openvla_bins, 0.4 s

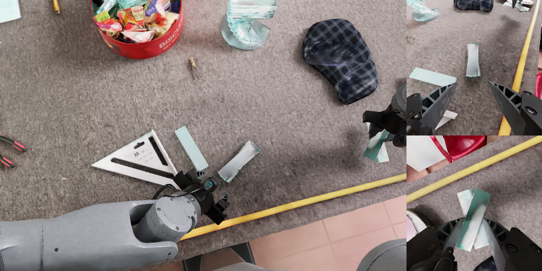R 437 6 923, -3 44 90, -98 -18 6, 34. L 25 121 891, 41 -21 89, 72 68 -17, 64. Camera 945, 0 -23 -97

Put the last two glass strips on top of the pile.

55 134 122 128 137 166 0 128 128 128 128 128 128 200
